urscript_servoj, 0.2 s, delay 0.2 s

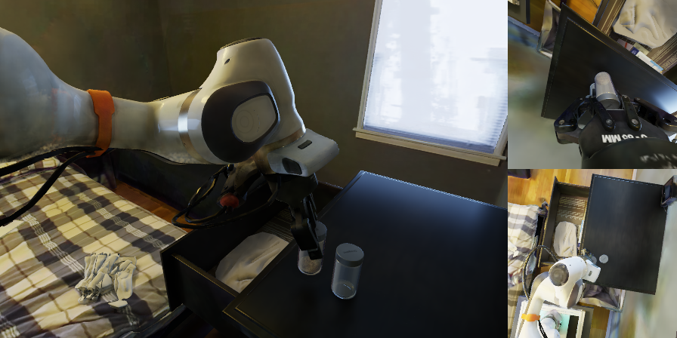R joints 18 -19 -34 -124 -29 121 57, 497 -230 91, 18 -29 -94, 88 48 2, 45. Camera 108 -400 438, 71 55 -44, 61 -79 -1
servoj([0.3198, -0.3329, -0.5980, -2.1593, -0.4984, 2.1147, 0.9994])
rq_move(124)

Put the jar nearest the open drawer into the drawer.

servoj([0.3197, -0.3115, -0.5890, -2.1227, -0.4946, 2.0780, 0.9818])
rq_move(241)
